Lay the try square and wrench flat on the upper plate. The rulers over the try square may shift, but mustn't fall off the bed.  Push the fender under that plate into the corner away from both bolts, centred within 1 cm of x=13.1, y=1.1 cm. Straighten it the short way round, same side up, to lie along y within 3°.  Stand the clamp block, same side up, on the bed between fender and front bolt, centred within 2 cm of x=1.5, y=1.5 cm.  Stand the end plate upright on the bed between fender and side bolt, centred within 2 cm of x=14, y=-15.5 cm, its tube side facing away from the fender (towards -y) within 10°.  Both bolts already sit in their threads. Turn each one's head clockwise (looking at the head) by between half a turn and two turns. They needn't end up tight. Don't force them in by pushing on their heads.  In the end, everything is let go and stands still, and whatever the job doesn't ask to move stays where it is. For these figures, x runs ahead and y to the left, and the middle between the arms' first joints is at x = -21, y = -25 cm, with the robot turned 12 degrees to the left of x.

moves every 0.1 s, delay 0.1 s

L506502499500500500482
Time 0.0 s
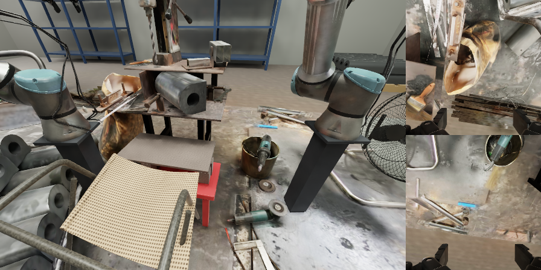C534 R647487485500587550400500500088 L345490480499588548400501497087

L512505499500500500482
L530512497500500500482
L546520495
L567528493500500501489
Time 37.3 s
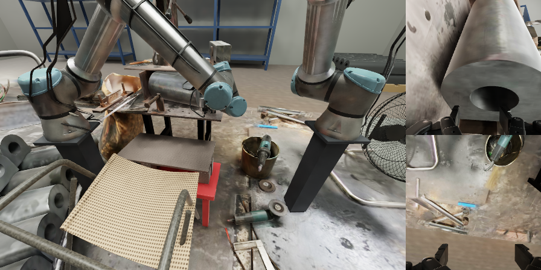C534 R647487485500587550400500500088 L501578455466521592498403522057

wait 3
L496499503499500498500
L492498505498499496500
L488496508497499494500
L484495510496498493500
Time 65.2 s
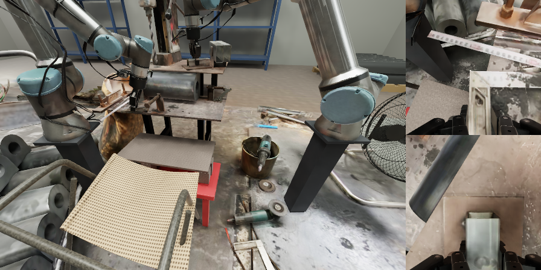C534 R487547498507600503463500593041 L409589438466594497492500600035

R500497500
R500498500 L501499500500500500465
R500498500 L501499500500500500465
R500498500 L500500500500500500465
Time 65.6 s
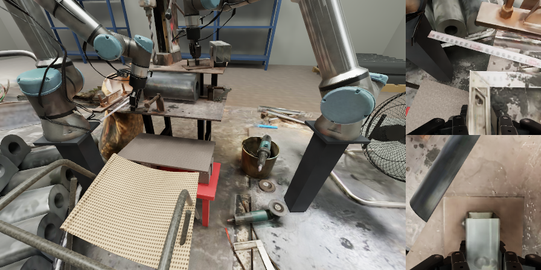C534 R487547498507600503463500593041 L409589438466594497492500600035

R500498500
R500498500 L500500500500500500469
R500498500 L500500500500500500469
R500498501 L500500500500500500469
hold
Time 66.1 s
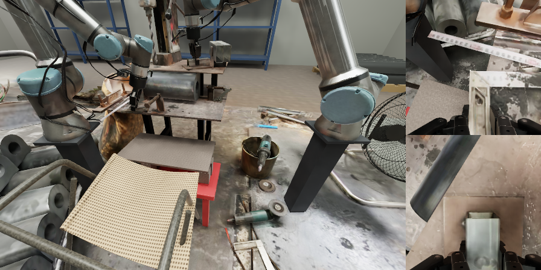C534 R487546498507600503463500593041 L409589438466594497492500600031

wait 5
R501495499 L500498497
R503490498 L500495494498500500490
R502483488500502504490 L500492490
R500477478499503507490 L500490488496500500490
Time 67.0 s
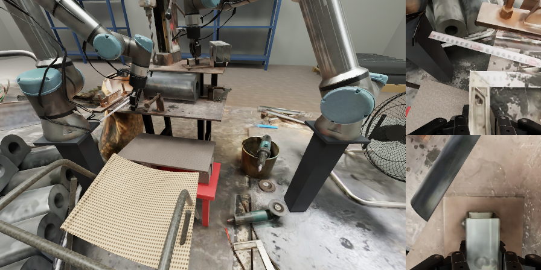C534 R487545498506600503463500593041 L409589437466594497492501600031

R495470458499506514490 L501488486495500499490
R491465441498509519490 L501487485495500499490
R489461424498511525490 L501487484495500499490
R488459412498513529490 L501487484495500500490
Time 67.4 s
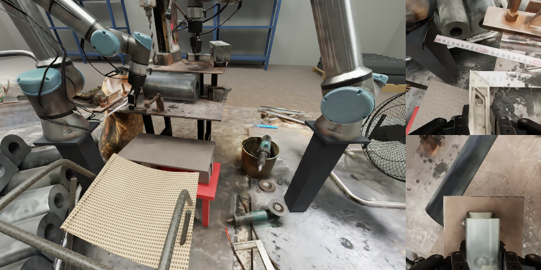C534 R486538490496600502468497595041 L409586434467594493491504600031

R493467406498514532490 L501487484495500500490
R498476403498515533490 L502487484494500500490
R509495407497516536490 L501488485495500500490
R519512410497516538490 L501489486495500500490
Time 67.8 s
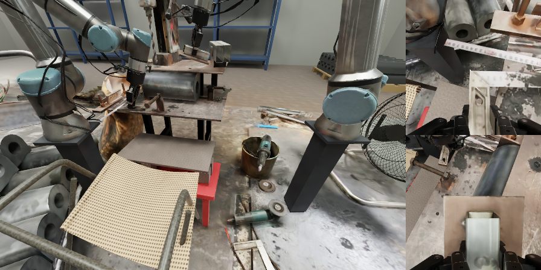C534 R485529466468595503483491598041 L409583430467594489491509599031

R527530429497516538490 L501492489496500500490
R533543446497516538490 L501494493
R538557470497516538490 L501496496
R541566488497517538490 L501498498
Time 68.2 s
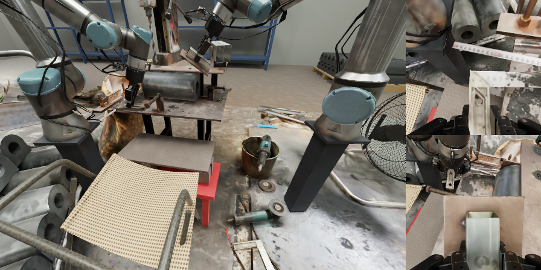C534 R490535451443582506498491600040 L410581428467593486491512599031

R540569502497516537490
R539571510497515535490
R528567511498513529490
R517562511498510524490
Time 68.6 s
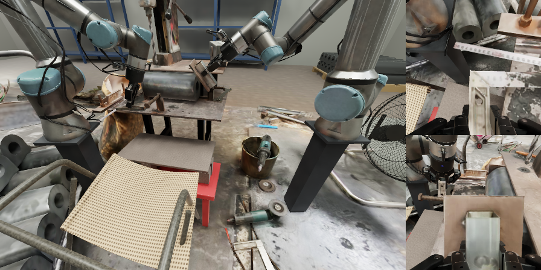C534 R499552453421560514514496599040 L410580427467593485491512599031

R506551507499507517490
R497540504499504510490
R495527501499502505490
R495518500
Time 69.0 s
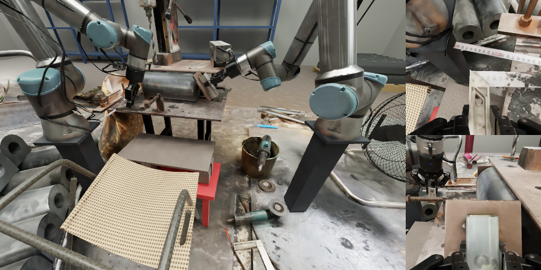C534 R500563455415549519521499598041 L410580427467593485491512599031

R496510499
R498506499
R499504499
R499503498
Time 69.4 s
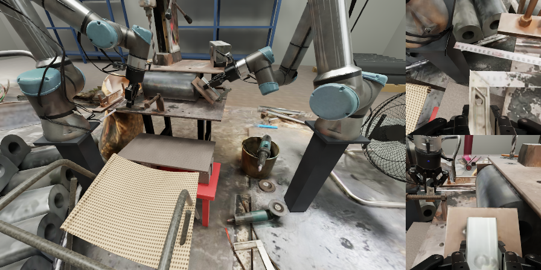C534 R499565455415548519521499598041 L410580427467593485491512599031

R500502498
R500502499
R500501499
hold
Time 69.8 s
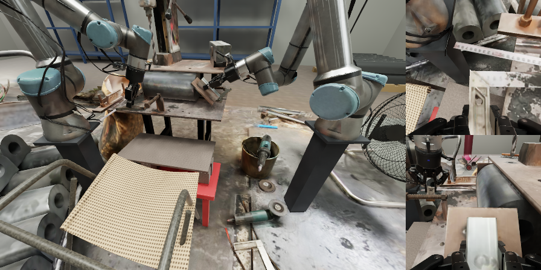C534 R499566455415549519521499598041 L410580427467593485491512599031

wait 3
R500499500501500505490 L499503504501500500490
R499498500502500510490 L498507508503500500490
R499497500504500516490 L498511513505500500490
R499497500505500521490 L496515517506500500490
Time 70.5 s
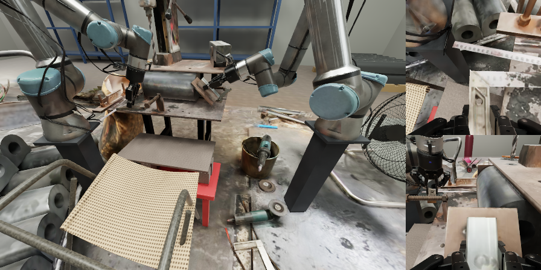C534 R499566455412544519521500598041 L410581429468594487492511599031

R499496500506500524490 L495518519507500501490
R499496500507499526490 L495519521507500501490
R499496499507499527490 L496518519506500501490
R500496499507499527490 L496517518506500501490
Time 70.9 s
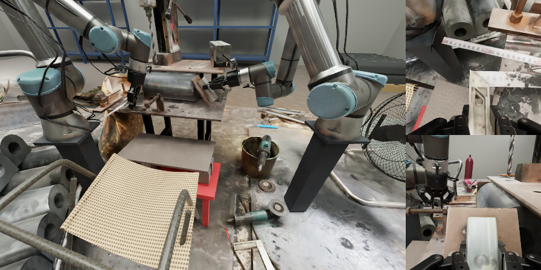C534 R498565455406527520521499598041 L410584433467594492492506599031

R495501500507499527490 L497515515505500501490
R490506502507500528490 L497514513504500501490
R485511503506500526490 L497511509
R481514503506500524490 L497508506
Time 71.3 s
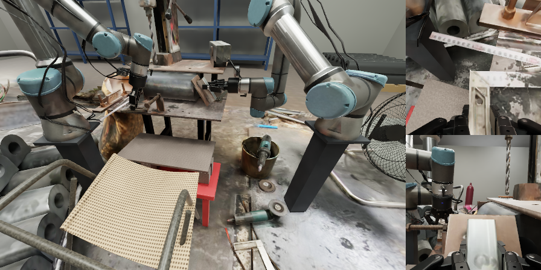C534 R497564455402502520520499598041 L409588437467594496492501600031

R500500500500500500490 L500500500
L500500500
R505498499499500497490
R509495498499500496490
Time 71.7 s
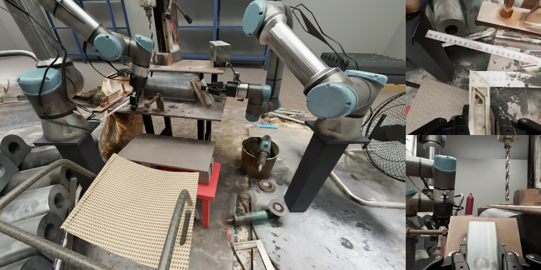C534 R496566455402498520520498598041 L409589438466594497491500600031

R508494499499500496490
R506494500
R504496500
R502497501
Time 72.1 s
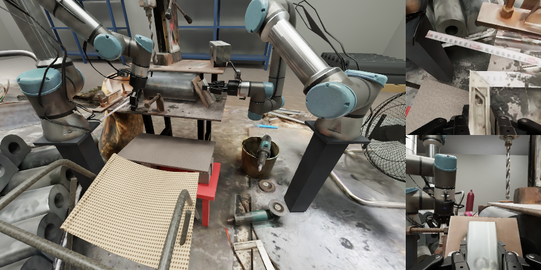C534 R498565454402501520520499598041 L409589438466594497491500600031

R501498501
R501498501
hold
hold
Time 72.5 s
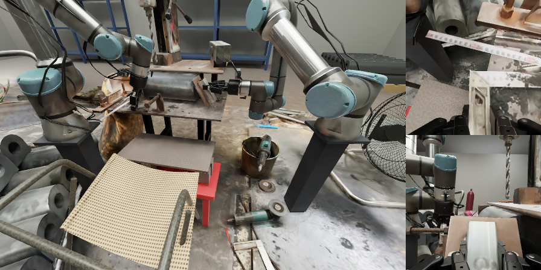C534 R498564454402501520520499598041 L409589438466594497492500600031

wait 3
R498496500499501501490 L500501500
R496492501499501502490 L500503500
R495488500 L500503500
R494486500 L500503500
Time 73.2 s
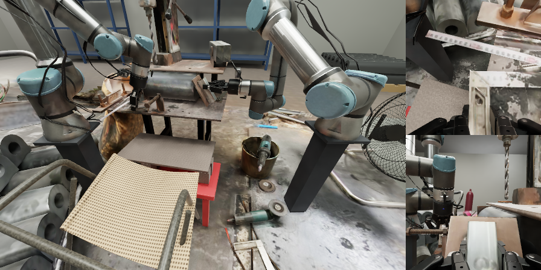C534 R498563455402501521521499598041 L410589438466594497492500600031

R493489501500500502490 L499502500500500500514
R491493501500500503490 L498502500500500500512
R491499501500500504490 L498502500500500500512
R491503501501500505490 L498502499500500500512
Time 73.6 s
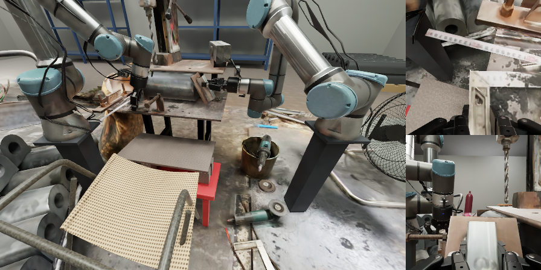C534 R496560455402499521521500598041 L410589438467594497492500600031

R492508501501500505490 L497503499500500500512
R493512501501500506490 L496504499
R494513501501500506490 L496505499
R494514501501500506490 L496505499
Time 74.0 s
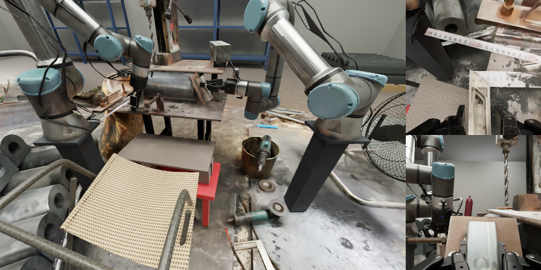C534 R494562455402494521521500598041 L410590438467594497492500600043

R493515501501500506490 L497505499
R492516501501500506490 L497504500
R492515501501500505490 L498503500
R491514501501499505490 L498502500
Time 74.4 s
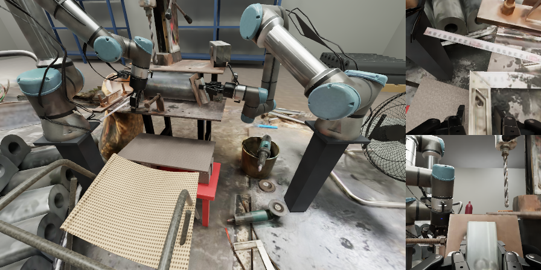C534 R493564456403489521522500598041 L409591438467594497492500600043

R492513501500499504490 L498502500500500501460
R492512501 L498501500500500501460
R494511500 L498501500500500500460
R496511500
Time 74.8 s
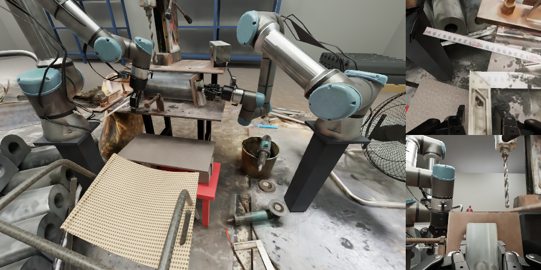C534 R491567456403485521521500598041 L409591438467594497492500600035

R497509499 L499500500500500500464
R498507499 L499500500500500500468
R499506499 L499500499499500500468
R499504499 L499500499499500500468
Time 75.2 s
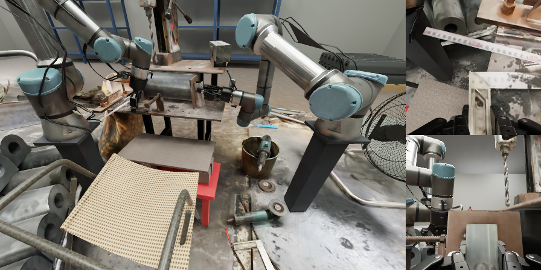C534 R490568456403485521521500598041 L409591438467594497492500600031

R499504499500500500518
R499503499500500500518
R499503500500500500518
R499502500500500500518
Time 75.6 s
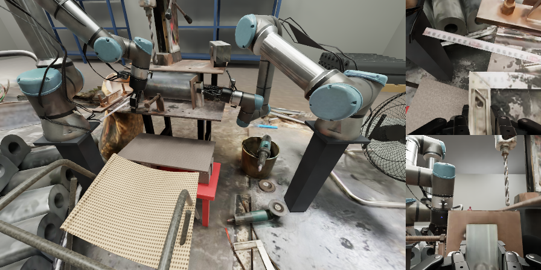C534 R490569456403484521521500598041 L409591438467594497492501600031

R500502500499500499518
hold
hold
hold
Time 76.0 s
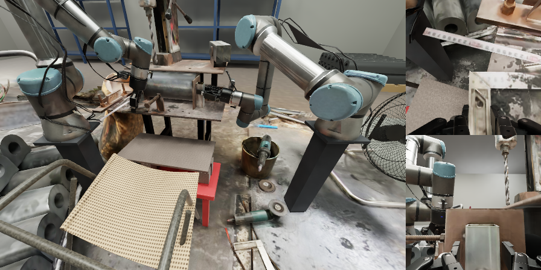C534 R490569456403485521521500598058 L409591438467594497492501600031

hold
hold
hold
hold
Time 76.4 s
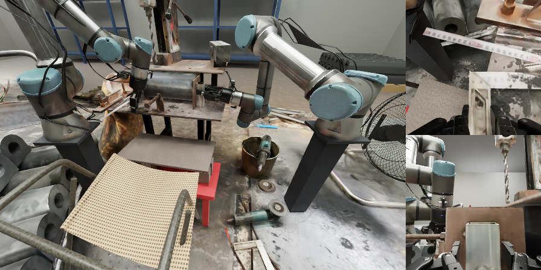C534 R490570456403486521521501598058 L409591438467594497492501600031

hold
R501499500
R502499499
R508499498
R514499496
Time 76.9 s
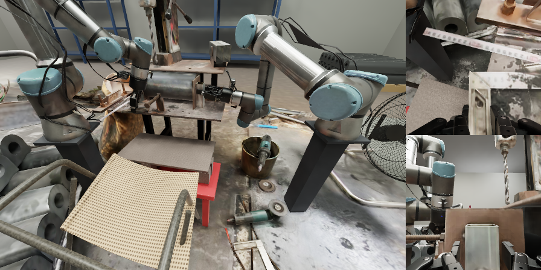C534 R491569456403485521521500598058 L409591438467594497492501600031

R528500493
R540500490
R537505487497506496460
R531511484494512492460
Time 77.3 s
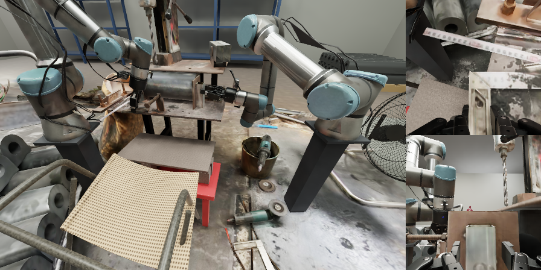C534 R498568454403485521521500598058 L409591438467594497492501600031

R518520479489522485460
R508527475485531480490
R500532472481537475460
R497535471480540472466
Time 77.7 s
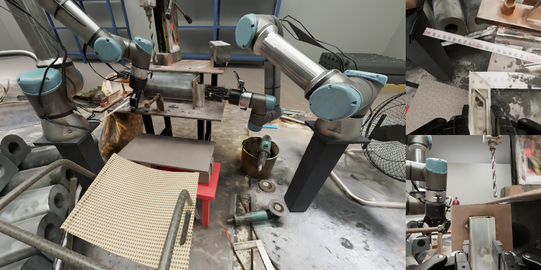C534 R501572450409500541540506591020 L409591438467594497492501600031

R492536474480540471481
R487536477481540471483
R479531485483537473488
R471525492485534476500
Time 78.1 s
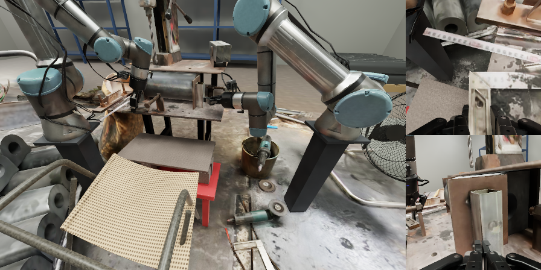C534 R498582445430529565569508572001 L409591438467594497492501600031

R472517497489527481500
R474511500492521486500
R482505500495514491500
R488503500497508495500
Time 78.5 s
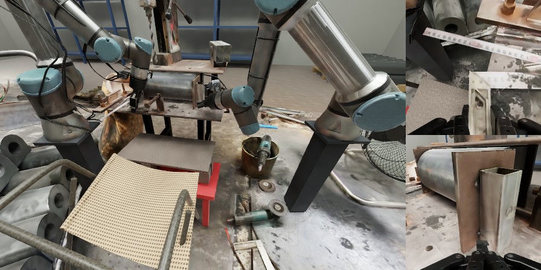C534 R491586445451545575584502554001 L409591438467594497492501600031

R493501500498504497500
R496500499
R498500499
hold
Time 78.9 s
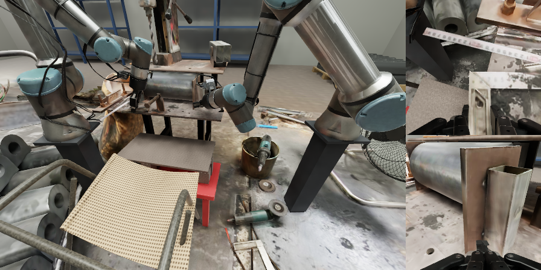C534 R490586445455547576586500551001 L409591438467594497492501600031

hold
hold
hold
hold
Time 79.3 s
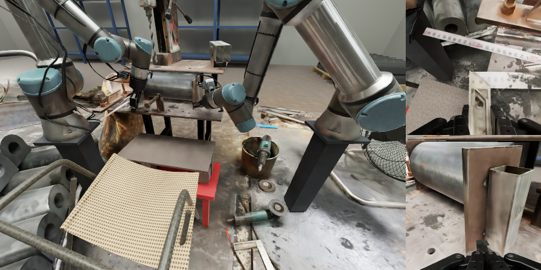C534 R490586445455547576586500551001 L409591438467594497492501600031

R503500504 L500496495
R506500507 L500492491497500500490
R509500512 L501485482495500500490
R512501515 L503478475492500499490
R510501518 L505470466489500499490
R508501520 L507464459486500498490
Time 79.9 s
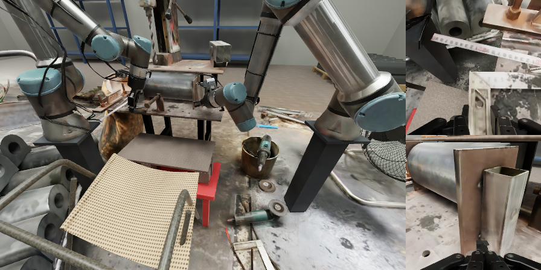C534 R492586447455547576586500551001 L408588433466594492491505599031

R505501525 L507458453484500498490
R504501530 L507455449482500498490
R504501534 L507453447481500498490
R503501536 L507452446481500498490
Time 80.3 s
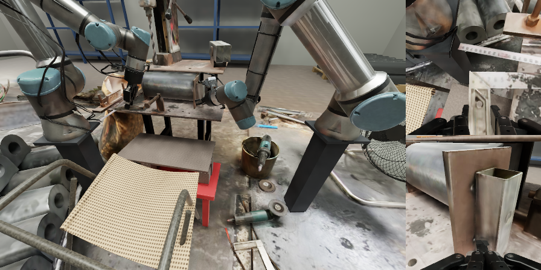C534 R492586453455547576586501551001 L409579422467592479491519598031

R504502537 L507458443483500498490
R505502537 L507465440486500498490
R507502537 L506467444491500499490
R508502536 L506467448494500499490
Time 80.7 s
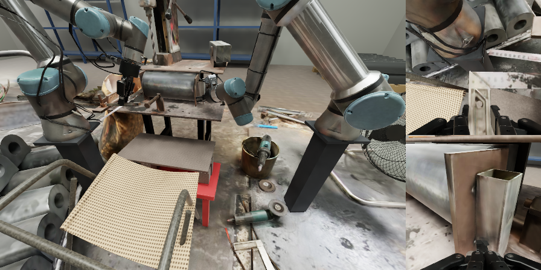C534 R493586462454547576586501551001 L410569408469589467492532594031

R507502531 L509458462499502499490
R506503526 L513448474502503499490
R505503518 L529440493510508498490
R503503512 L544436507516513498490
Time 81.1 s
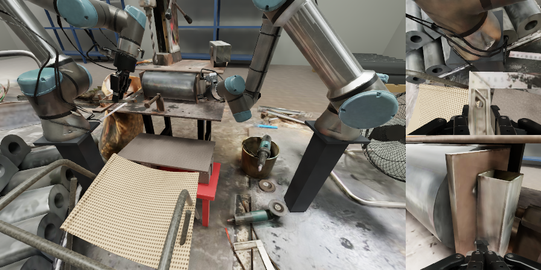C534 R494586469455547576586501551001 L413560399468589467493533594031

R504501503 L559438524521516497490
R506499497 L571442536524518497490
R510495488 L577454549521516497490
R514492480 L579465558518514498490
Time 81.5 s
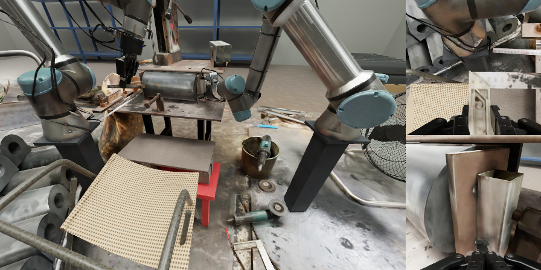C534 R495586470455547576586500551001 L426546406466593488507516599031

R513490479 L579479569513511498490
R512490480 L577489578510508499490
R509493486 L571496586507506499490
R506496491 L567500592505504499490
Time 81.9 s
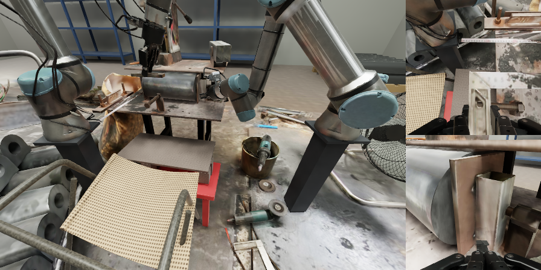C534 R498583465455547576586500551001 L444542423466594501515505599031

R504498495 L560501598504503499490
R503499497 L554502602503502499490
R502500499 L549502605
L545502608
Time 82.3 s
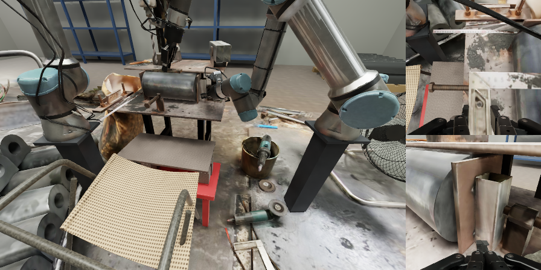C534 R499583464455547576586500551001 L458542447466594504518502598031

L541502608
L539502607
L533502594
L528502581
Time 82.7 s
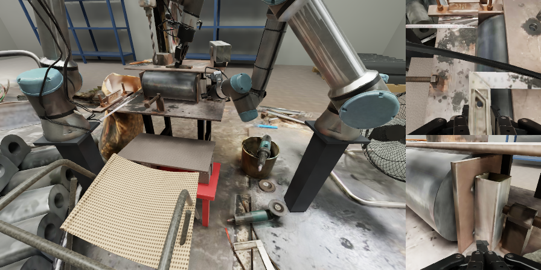C534 R499583464455547576586500551001 L467543472467594505518501598031

L520506558
L514509538
L509508522
L506505512
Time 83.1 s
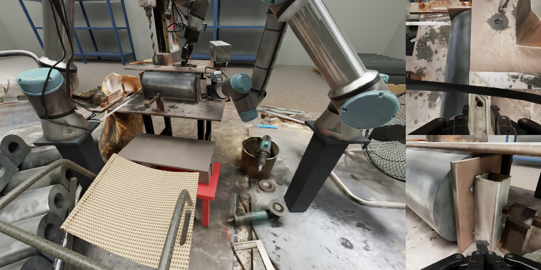C534 R499583464455547576586500551001 L471546485466594505518501598031

L504502506
L503499504
L502498502
L502498501
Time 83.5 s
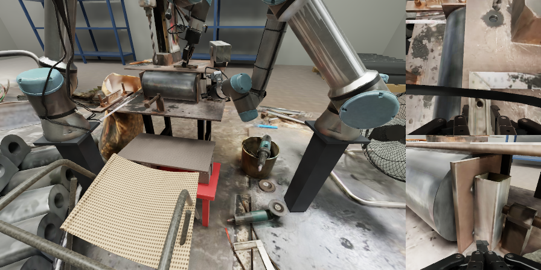C534 R499583464455547576586500551001 L472546487467594505518501598031

L501498500
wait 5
L500503498501501500490
L500506498
L500509498
